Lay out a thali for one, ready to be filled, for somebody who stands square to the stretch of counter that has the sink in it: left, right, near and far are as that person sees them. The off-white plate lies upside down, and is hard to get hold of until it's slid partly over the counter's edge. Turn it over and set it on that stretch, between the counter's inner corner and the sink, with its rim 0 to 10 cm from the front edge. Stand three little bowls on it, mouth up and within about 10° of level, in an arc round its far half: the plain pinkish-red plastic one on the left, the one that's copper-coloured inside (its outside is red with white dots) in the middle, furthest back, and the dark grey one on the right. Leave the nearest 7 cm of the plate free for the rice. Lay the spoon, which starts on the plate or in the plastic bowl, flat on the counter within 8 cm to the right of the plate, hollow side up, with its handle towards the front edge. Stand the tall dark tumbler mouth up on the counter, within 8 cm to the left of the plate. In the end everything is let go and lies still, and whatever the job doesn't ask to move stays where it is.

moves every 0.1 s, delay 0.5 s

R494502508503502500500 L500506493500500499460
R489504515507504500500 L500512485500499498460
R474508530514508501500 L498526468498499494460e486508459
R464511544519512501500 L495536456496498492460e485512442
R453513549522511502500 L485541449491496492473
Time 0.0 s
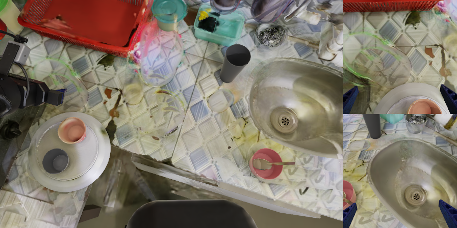C574 R632662273460555573587498550104e617605173 L425667317516582555596500473104e390647233

R452513551523512503500 L484538449489496491489
R450512552520512504500 L485527463491496494500
R448510552518510504500 L489518475493497496500e496493474
R448509552514509504500 L494508489496499498500e493486484
R447508552510508506500 L495503496
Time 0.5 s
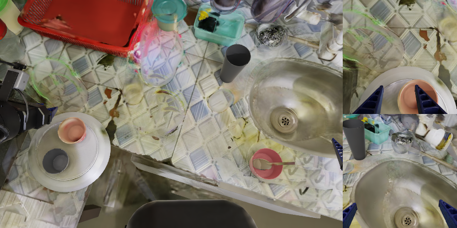C574 R620667291475533591594485531104e616619170 L424681300524583550596487475032e387651217

R445506549503506505500
R444506547496504505500
R445501540486500504500
R448499534477498504500 Le497492496
R458491522473495502500 Le496491495
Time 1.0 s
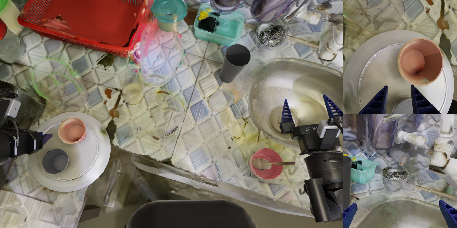C574 R596673317496504600599485505104e616653184 L419689288528586542596478481031e386653204

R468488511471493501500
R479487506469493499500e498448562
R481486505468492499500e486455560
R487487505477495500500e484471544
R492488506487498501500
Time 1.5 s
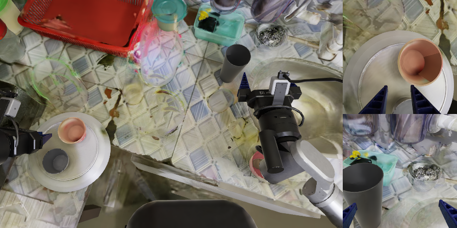C574 R571677335496536593600495506104e617655222 L419689288528586542596478481031e386651204

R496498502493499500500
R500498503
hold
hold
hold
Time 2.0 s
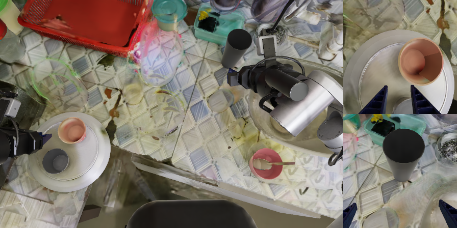C574 R562673336488572568598499518104e615638247 L419689288528586542596478481031e385650203

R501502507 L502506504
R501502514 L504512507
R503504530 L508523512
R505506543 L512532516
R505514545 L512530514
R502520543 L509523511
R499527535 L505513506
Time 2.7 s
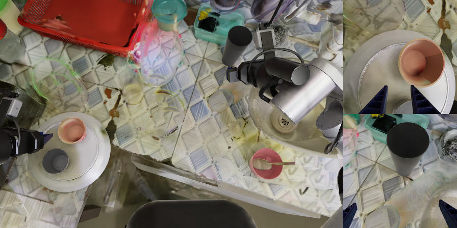C574 R562673339488575565598499519104e610638252 L420691290528587542596479481031e386652204

R498529529 L503505503
R498523519 L501501502501500499470
R498515513 L501501501501500499470
R499507507500500501460 L500500501500500500484
R500503502500500501460
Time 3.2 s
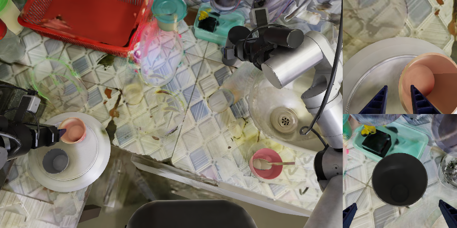C574 R563681360488574566598500519104e601640260 L424704296528587541596478481031e388656208

R501500501500500500460
R501500501500500500460
R501500500500500500460
R500501500500500500460
R500500500
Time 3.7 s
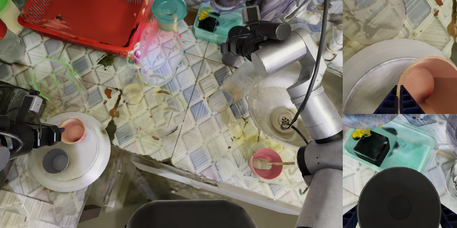C574 R561688366487574566598500519074e595643264 L425704296529586542596478481005e388657208

R500493500 L499493500
R500486500 L499486500
R486478496501497500490 L502478512501497500496
R473473492501495500490 L504475524502495500496
R452481485501491501490 L506488544501491500496
R440491480501489501490 L507502559500487499496
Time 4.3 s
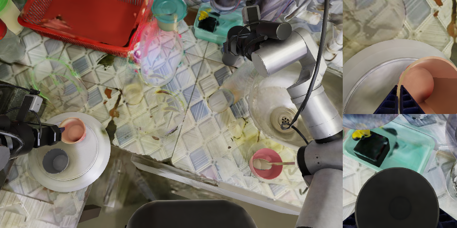C574 R562688366487575565598500519074e595642264 L424704296528587541596478481005e388656210

R432498477501487500490 L511507565501486499496
R433497477501487500490 L512509566501485499496
R432496476501487500490 L511507551500489499496
R433496477501487500490 L508504536500492499496
R433497477500487500490e469507510 L504501519500496499496
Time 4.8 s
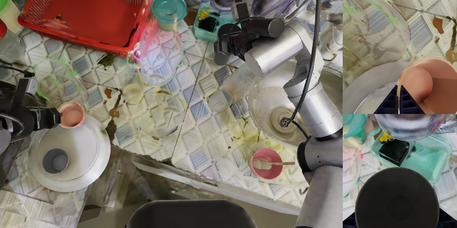C574 R545680360480575563596501529074e592640266 L425698313521587545598478495005e390654223

R434497477500488500490e465507509 L504500506
R433497476500488501490 L502499501
R434497477501488501490 L502499501
R445498481500490500490 L502499501
R456498485500492500490 L503499501
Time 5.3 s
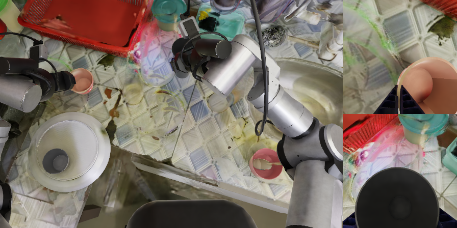C574 R511680347467575557586499550074e580643270 L427701335513586549597478514004e400655242

R476498492501496500490 L503499501
R490499497 L503499501
R498498501 L503499501
R498498500 L503499501
L502499500
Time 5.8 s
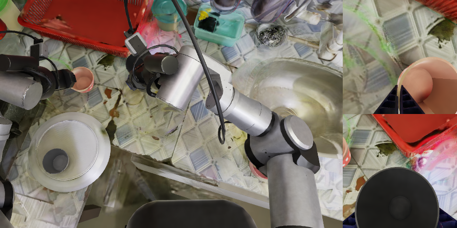C574 R480679335456575549575500566074e565644273 L427702335513586549597478514004e400655243

hold
hold
hold
hold
hold
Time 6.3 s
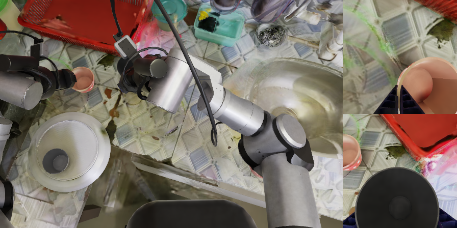C574 R478679334456575550574500567074e562644273 L428701335513586549596478514004e401656243

hold
R500505500 L500505501
R501511499 L500511501499500500496
R501520498 L500519500
R501523499 L500523500498500500496
R501517498 L499518499
R501510499 L498510499
R500505500499499500518 L499505500500500500518
R500504499499499500518 L500504499500500500518
R501502500500500500515 L499503499499500501512
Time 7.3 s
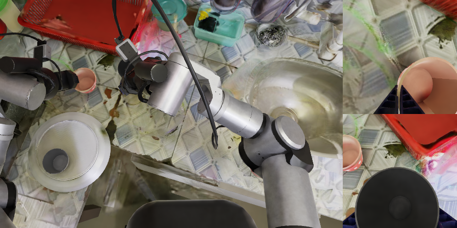C574 R478685335455574550574500567074e562646273 L428707336514587548596477513004e402657243

R501502500
R501502499
R501502499
R501502499
R502502499
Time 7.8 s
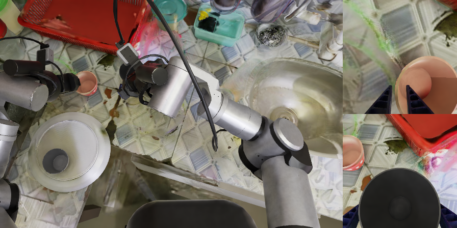C574 R478687334455574549574500568090e563648272 L428710336514587548596477513020e402658243

R502502499
R501502499
R501502500
R502502500
R502502500
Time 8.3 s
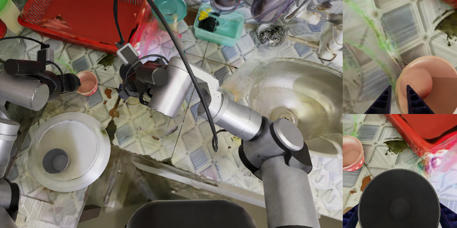C574 R478688334455574549574500568090e564648272 L428710336514587547597478513020e402658243

R502502500
R502502500
R502502500
R501502500
R501502500
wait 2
R503495497 L500493498
R505488494 L499486495
R513475488499499500500 L494478486500500502500
R519465484499499499500 L489475476498500505500
R534473479498496495500 L484495465494499511500
R545487472496492492500 L480514458491498515500
R556498471495491490500 L486522465491497511500
R558503469494489489500 L491518479494497507500
R561505469493489489460 L496510490498499503529
R561505469493490489460 L500504497499500500529e494492498
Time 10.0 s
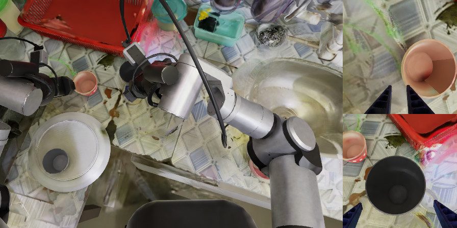C574 R487678327456578545571499570090e571644272 L424703326505590543598487516021e398655240

R561506469493490489460e543479481 L500499500500500500517e494489500
R560506468493490489471e542474478 L498498501
R563506469493490488484
R561507467492489488494
R561506468492490489500
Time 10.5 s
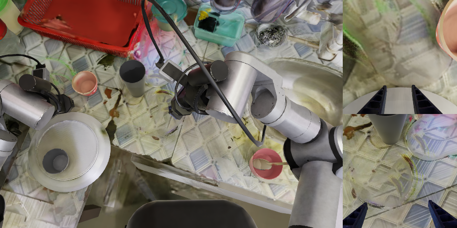C574 R518679311467590527555496583059e591639267 L420711315494594533598499520047e396655237

R561506467492490489500e530473469
R561506467492490489500e528469467 Le496493500
R562506467492490488500 Le496492500
R561506466491490489500
R561506466491490489500
